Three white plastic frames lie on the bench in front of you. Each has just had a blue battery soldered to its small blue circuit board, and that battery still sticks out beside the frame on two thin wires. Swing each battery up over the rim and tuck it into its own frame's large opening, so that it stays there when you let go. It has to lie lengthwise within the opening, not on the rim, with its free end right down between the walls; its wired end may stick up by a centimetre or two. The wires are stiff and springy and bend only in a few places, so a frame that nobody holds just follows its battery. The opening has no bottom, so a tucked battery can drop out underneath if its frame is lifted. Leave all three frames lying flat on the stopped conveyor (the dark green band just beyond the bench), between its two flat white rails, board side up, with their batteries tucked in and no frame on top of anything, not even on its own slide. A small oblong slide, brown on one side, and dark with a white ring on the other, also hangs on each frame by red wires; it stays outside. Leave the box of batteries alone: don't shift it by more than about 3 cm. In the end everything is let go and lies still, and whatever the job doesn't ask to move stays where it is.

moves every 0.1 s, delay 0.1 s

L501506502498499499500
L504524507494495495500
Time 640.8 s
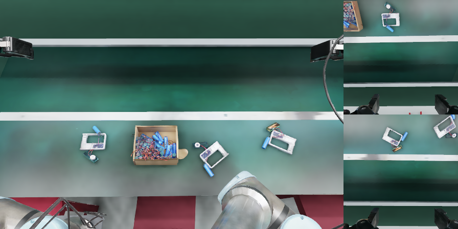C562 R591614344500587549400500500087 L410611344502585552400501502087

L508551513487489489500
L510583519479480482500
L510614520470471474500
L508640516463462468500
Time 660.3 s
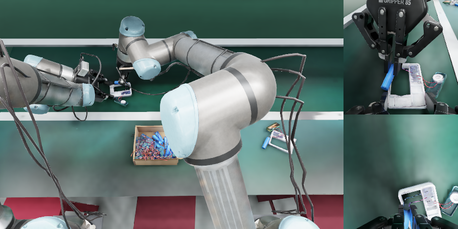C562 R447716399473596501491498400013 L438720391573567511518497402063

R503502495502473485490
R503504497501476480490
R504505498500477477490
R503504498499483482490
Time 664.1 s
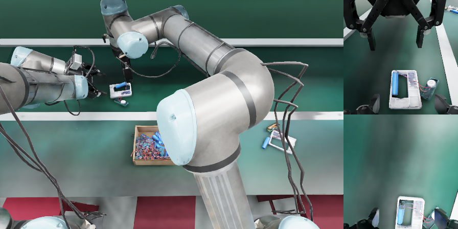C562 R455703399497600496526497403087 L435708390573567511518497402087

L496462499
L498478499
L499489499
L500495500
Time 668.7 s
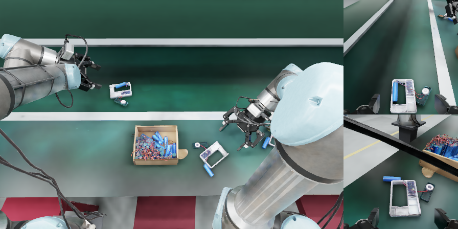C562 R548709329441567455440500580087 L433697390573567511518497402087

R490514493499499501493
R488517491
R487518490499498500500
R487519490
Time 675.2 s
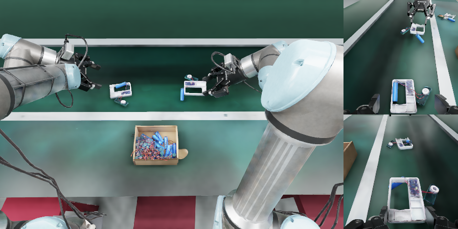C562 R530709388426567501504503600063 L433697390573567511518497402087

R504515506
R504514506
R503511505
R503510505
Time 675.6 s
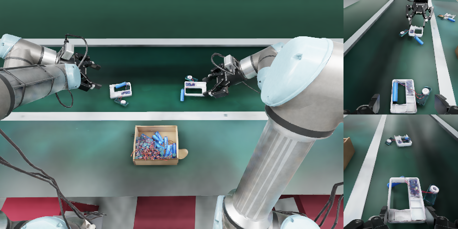C562 R531712389426567501504503600063 L433697390573567511518497402087

R503509504
R503509504
R503508504
R503508504
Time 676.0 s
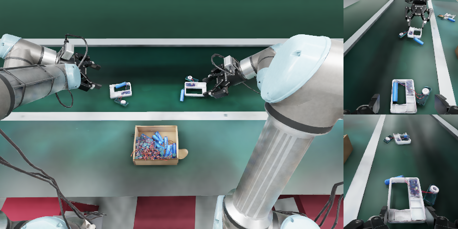C562 R531714390426567501504503600063 L433697390573567511518497402087

R503508503
R503507503
R502507503
R502506502
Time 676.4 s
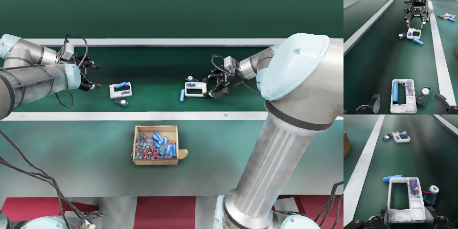C562 R532716391426567501504503600063 L433697390573567511518497402087

R502505502
R502505502
R502505502
R502504502
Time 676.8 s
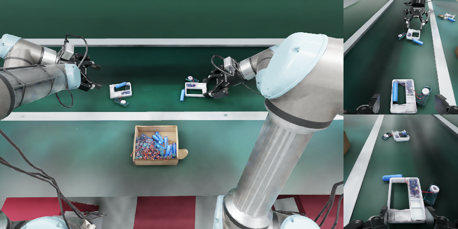C562 R532717391426567501504503600063 L433697390573567511518497402087

R502504502
R502504501
R502504501
R502505500
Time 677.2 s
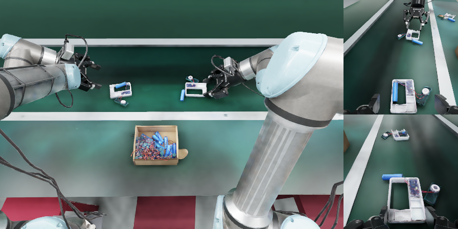C562 R532718392426567501504503600063 L433697390573567511518497402087

R501505500
R501505500
R501505500
R501504499
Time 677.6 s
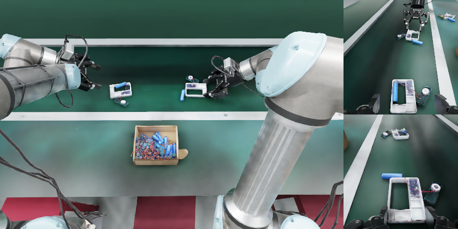C562 R532719392426567501504503600063 L433697390573567511518497402087

R501503499
R501502499
hold
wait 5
L501500500
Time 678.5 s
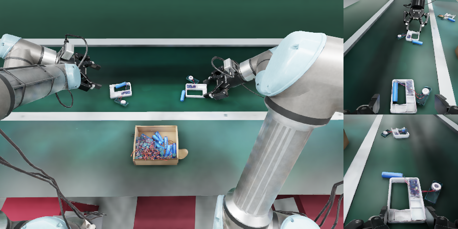C562 R533720392426567501504503600063 L433697390573567511518497402087

L504502500498499500500
L508504500495498502500
L514507501492497503500
L520510501489495505500
L527513502486493507500
L532516501483492509500
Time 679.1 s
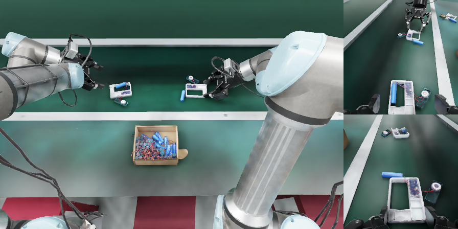C562 R533720392426567501504503600063 L436698390571569509520492402087

L538518501480490511500
L542519500479488512500
L546520500478486514500
L550521499478484516500
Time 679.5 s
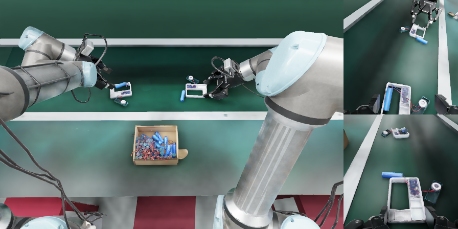C562 R533720392426567501504503600063 L445702391565576503529479407087

L553521498478482518500
L555521497479481519500
L557520496480479520500
L558519495482477521500
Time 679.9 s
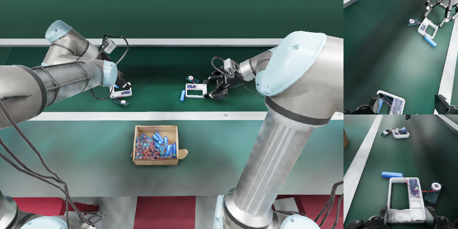C562 R533720392426567501504503600063 L457706391554584496545467417087

L559518493484476522500
L559516492486475523500
L560514491489474522500
L559512491492474522500
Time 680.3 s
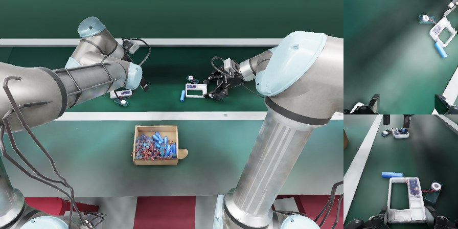C562 R533720392426567501504503600063 L471711389539592493566466433087

L559510490494474521500
L558508489497474520500
L556507488499475519500
L554505488501475517500
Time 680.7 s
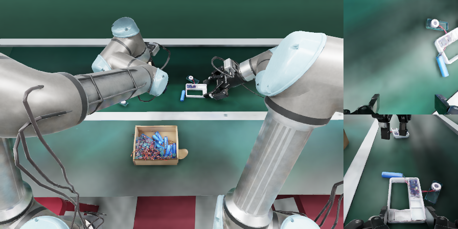C562 R533720392426567501504503600063 L486713387524597494584476451087

L551503488503476516500
L548502488504478514500
L544500488505480512500
L540500489505482510500
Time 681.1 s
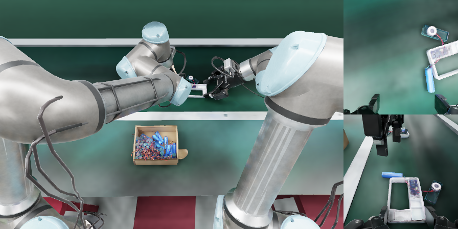C562 R533720392426567501504503600063 L498714385511599498594489469087

L535499490505484508500
L530499491505486506500
L524499493504489505500
L517499495503492504500
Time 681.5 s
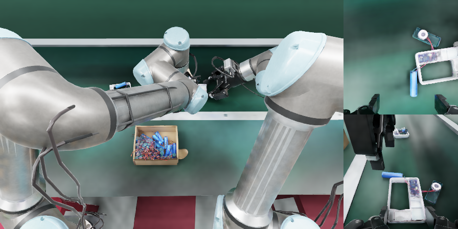C562 R533720392426567501504503600063 L507713382504600504598497482087

L511500496502495502500
L506501498501497502500
L503501499
L502501500
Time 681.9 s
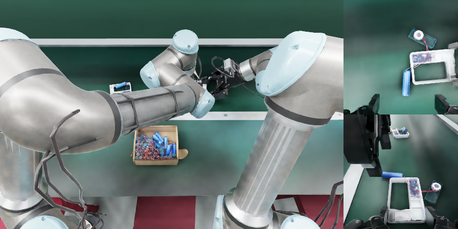C562 R533720392426567501504503600063 L510713381501600506599499488087

hold
hold
hold
hold
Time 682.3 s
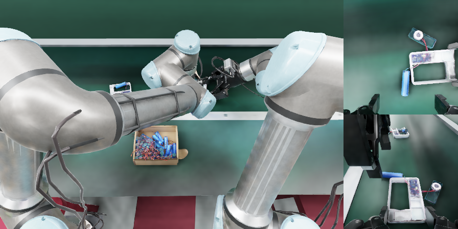C562 R533720392426567501504503600063 L511713381501600506599500488087

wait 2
L499503499500504499460
L498506499500507499460
L498509499500507499460
L498511499500506499490
